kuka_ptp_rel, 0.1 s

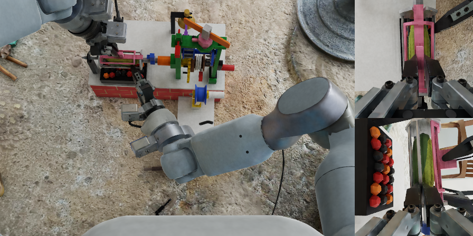R joints -6 84 -102 77 34 -37 63, 506 127 211, 88 42 -21, 23 -1 97, 4. L joints -35 -57 108 -74 -53 10 43, 532 164 248, 0 -29 -96, -100 5 -2, 8. Camera 104 12 1201, 26 0 -97, -1 -100 0

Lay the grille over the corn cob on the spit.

R: GRIP(0.0)
L: PTP_REL {A1 0.10, A2 0.21, A3 -0.11, A4 -0.04, A5 -0.24, A6 -0.04, A7 -0.13}
L: GRIP(26.2)
